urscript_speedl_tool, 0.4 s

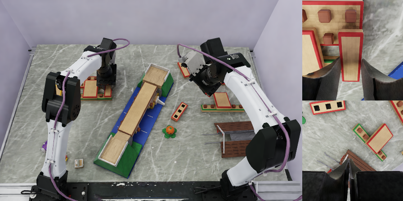R 223 772 518, -15 92 36, 65 -18 73, 0. L -165 936 644, 2 96 26, 100 -2 1, 31. Camera 974, 3 85 52, 100 -3 0

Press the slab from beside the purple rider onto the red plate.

speedl(in_tool([0.000, 0.000, 0.000, 0.00, 0.00, 0.00]), a=5) # right
rq_move(255) # right
speedl(in_tool([-0.021, -0.004, 0.035, 0.02, -0.07, 0.00]), a=5) # left
rq_move(255) # left
